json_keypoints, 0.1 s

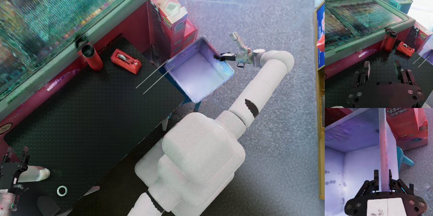R 300 -561 -101, 74 27 -62, -9 -87 -48, 13. L 428 411 424, 69 -66 -29, -63 -75 20, 47. Camera 48 114 1316, 17 -16 -97, -69 -72 0
{"right": {"points": [211.5, -592.9, -27.1, 301.6, -546.5, -93.5, 298.7, -575.6, -109.4]}, "left": {"points": [345.1, 489.8, 458.5, 407.2, 385.3, 430.8, 449.7, 435.7, 417.6]}}

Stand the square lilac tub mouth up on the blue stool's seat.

{"right": {"points": [219.5, -566.2, -53.3, 310.1, -527.6, -122.6, 307.8, -544.9, -132.3]}, "left": {"points": [345.2, 489.9, 458.7, 406.8, 384.9, 431.2, 450.1, 436.2, 417.7]}}
